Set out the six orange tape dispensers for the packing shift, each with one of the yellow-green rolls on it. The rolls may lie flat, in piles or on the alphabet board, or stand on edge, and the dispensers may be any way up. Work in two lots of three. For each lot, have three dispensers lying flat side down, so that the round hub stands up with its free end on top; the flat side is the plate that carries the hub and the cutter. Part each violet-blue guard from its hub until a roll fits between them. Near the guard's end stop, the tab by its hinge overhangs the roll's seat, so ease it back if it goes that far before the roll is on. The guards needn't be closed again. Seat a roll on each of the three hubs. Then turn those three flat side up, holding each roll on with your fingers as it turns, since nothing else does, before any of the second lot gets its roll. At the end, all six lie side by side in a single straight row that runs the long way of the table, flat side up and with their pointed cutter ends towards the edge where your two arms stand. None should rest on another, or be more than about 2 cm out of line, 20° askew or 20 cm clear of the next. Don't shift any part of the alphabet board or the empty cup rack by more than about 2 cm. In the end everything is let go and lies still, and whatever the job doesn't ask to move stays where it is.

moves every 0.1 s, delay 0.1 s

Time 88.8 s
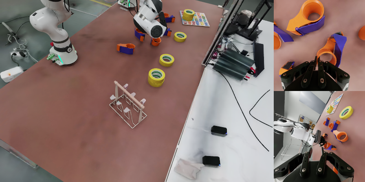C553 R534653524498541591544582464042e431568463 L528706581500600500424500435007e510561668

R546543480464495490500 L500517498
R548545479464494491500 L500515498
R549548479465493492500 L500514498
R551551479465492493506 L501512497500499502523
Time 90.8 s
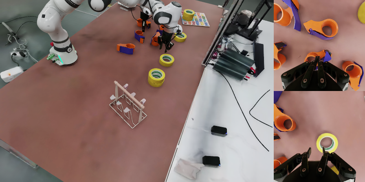C553 R567696501499600503571502429050e454595487 L530699566501600498491498400003e507564663

R505507505 L498529493502493504500
R505507505 L497522495501496504500
R505507505 L496516495501497504500
R505507505 L486512497500498504500
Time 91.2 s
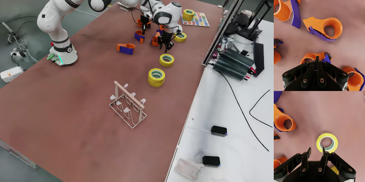C553 R567696501500600502571502430050e454595487 L530704565501600499499499400000e507568659

R504506504 L475511499500498504500
R503505503 L466511500500498504500
R502502501 L461511502500498504500
L459510502500499503500
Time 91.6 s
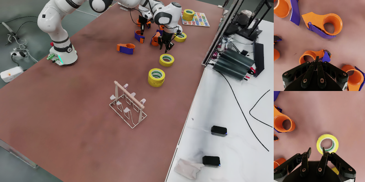C553 R568698502500600501571501430050e455597489 L525704564501600499500499400000e505568659

R501498498 L461509501500499504500
R500498498 L462508499500499504500
L463507496500498504500
L473507497500498503500
